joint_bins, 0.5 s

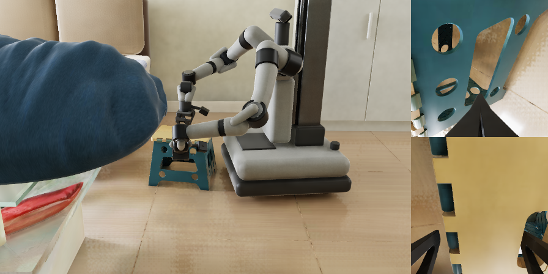R joints -36 53 -50 -115 -41 -28 -80, 384 -121 220, 0 -1 -100, 28 96 0, 82. L joints -22 37 -28 -84 -83 -70 -7, 420 91 172, -1 -71 -70, 1 70 -71, 0. Camera 488 1797 878, -10 -93 -34, -99 10 0

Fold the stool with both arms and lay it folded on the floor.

128 128 127 127 127 129 127 74 129 132 113 111 157 146 99 0
